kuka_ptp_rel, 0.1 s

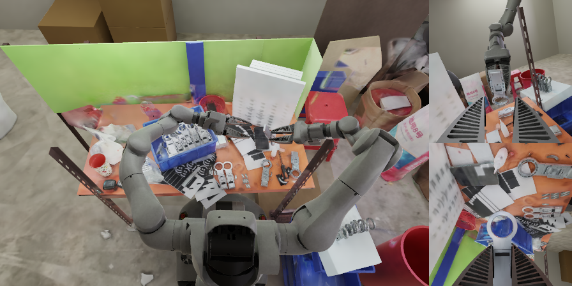R joints 64 -37 162 -87 -78 -56 -51, 530 -222 235, 25 79 -55, -97 17 -18, 31. L joints -17 33 122 -62 -84 -43 -60, 538 -100 264, -12 -97 -19, -94 17 -30, 53. Camera -171 36 1246, 54 2 -84, 3 -100 0

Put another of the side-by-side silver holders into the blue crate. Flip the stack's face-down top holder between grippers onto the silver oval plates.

R: PTP_REL {A1 -0.46, A2 0.39, A3 -0.31, A4 -0.06, A5 0.30, A6 -1.60, A7 0.43}
R: GRIP(0.0)
L: PTP_REL {A1 0.33, A2 0.31, A3 -0.01, A4 -0.79, A5 -0.11, A6 -0.23, A7 0.74}
L: GRIP(53.5)
